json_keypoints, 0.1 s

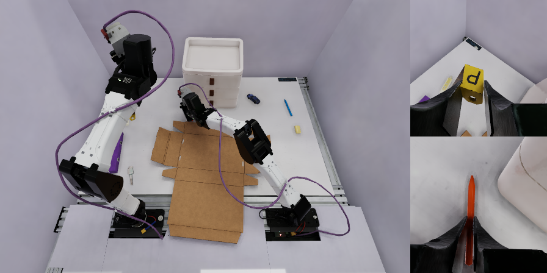R 520 133 19, 71 46 -54, 55 -83 1, 7. L 444 293 401, 79 58 -19, 61 -78 14, 27. Camera -117 27 853, 51 1 -86, 0 -100 -2
{"right": {"points": [435.0, 78.1, 83.7, 512.5, 144.4, 19.0, 527.5, 121.8, 19.4]}, "left": {"points": [349.4, 223.1, 423.3, 458.7, 274.4, 404.4, 430.2, 311.2, 397.8]}}

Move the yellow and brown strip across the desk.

{"right": {"points": [436.4, 77.7, 78.5, 517.7, 139.9, 15.2, 528.3, 123.0, 15.3]}, "left": {"points": [351.1, 221.8, 422.7, 459.2, 274.6, 403.2, 433.5, 307.9, 397.1]}}
